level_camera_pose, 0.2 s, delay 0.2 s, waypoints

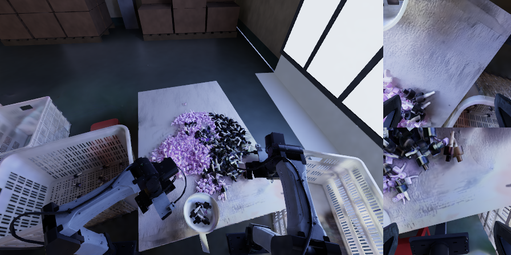R 286 644 288, 0 99 16, 100 0 -3, 98. L -150 672 204, -2 100 -1, -76 -2 -65, 98. Camera 856, -1 75 67, 100 2 0
R572661322500599516600500497098 L462668301498600499424498435098

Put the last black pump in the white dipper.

done
